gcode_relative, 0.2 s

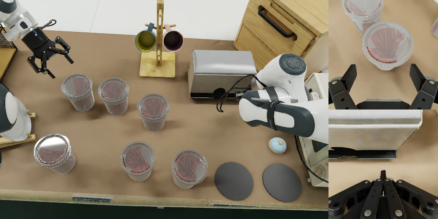R 547 -320 69, 30 1 -95, 4 -100 0, 0. L 591 373 147, -38 -59 -71, -84 54 1, 87. Camera 2 6 857, 53 -1 -85, 3 -100 4

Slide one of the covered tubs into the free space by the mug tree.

T1 G91 G1 X0.0 Y0.0 Z0.0 A0.0 B0.0 C0.0 S0.0
T2 G91 G1 X0.7 Y4.1 Z-0.8 A-0.1 B0.3 C-0.7 S87.2
